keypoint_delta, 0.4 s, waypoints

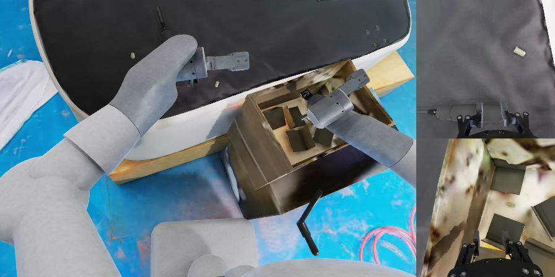R 453 679 408, 33 77 54, 66 22 -72, 34. L 66 634 457, 16 81 57, 23 53 -81, 28. Camera 1486, 16 92 35, 99 -17 0

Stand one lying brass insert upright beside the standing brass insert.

R520531523531509479518504457 L527540476547455544515468522
